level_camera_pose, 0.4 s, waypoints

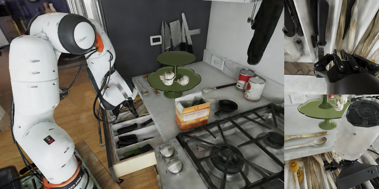R -115 685 779, 27 96 11, -37 0 93, 29. Camera 584, -6 56 82, 99 11 0
R471671445527596511463500593029

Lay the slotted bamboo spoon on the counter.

R472675446526596510463500593029
